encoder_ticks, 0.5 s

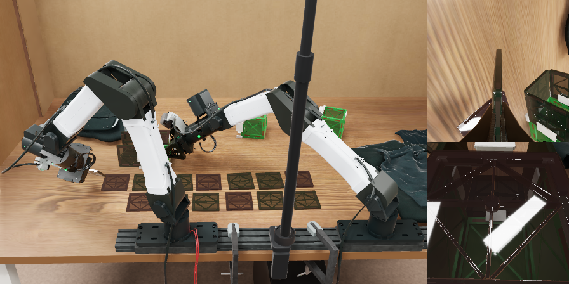R joints 50 152 119 -5 -34 -24, 359 308 45, 1 85 -53, 100 0 1, 77. L joints 66 104 58 -31 40 -11, 233 521 63, 66 -10 -75, 71 -24 66, 6. Camera -862 171 862, 84 -1 -54, -1 -100 0
2619,3781,3397,1993,1665,1773,77,2802,3232,2705,1693,2501,1923,6

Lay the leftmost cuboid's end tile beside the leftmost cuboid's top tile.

2619,3781,3397,1993,1665,1773,68,2850,3217,2599,1881,2584,1745,0
